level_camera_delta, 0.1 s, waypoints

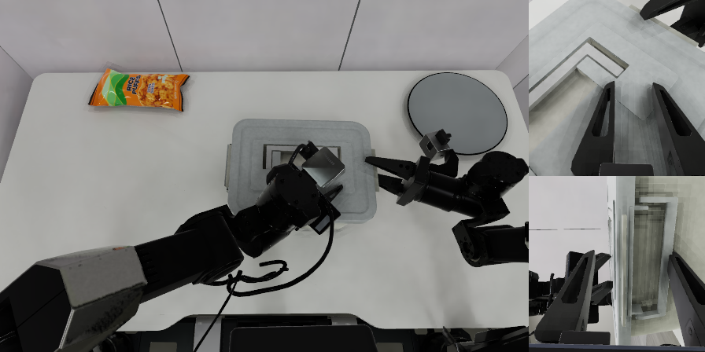R 188 538 237, -92 9 39, 9 100 -2, 57. L 111 516 204, 68 47 56, 64 0 -77, 31. Camera 673, 0 92 38, 100 0 0

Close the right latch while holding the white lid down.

R501497500502497500499 L498507499497499502498
